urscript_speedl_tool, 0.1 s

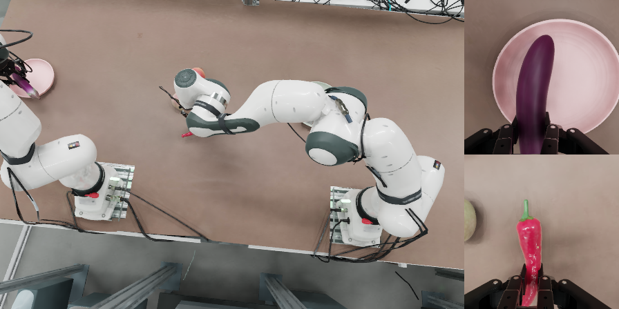R -132 1090 434, 1 100 -1, 92 -1 -39, 17. L -899 1069 614, 11 98 -14, 71 2 70, 34. Camera 1136, 1 96 26, 100 -1 0

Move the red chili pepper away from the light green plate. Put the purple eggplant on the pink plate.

speedl(in_tool([-0.005, -0.002, 0.058, 0.00, 0.00, 0.00]), a=5) # right
rq_move(254) # right
speedl(in_tool([0.012, 0.000, 0.051, 0.00, 0.00, 0.00]), a=5) # left
rq_move(255) # left
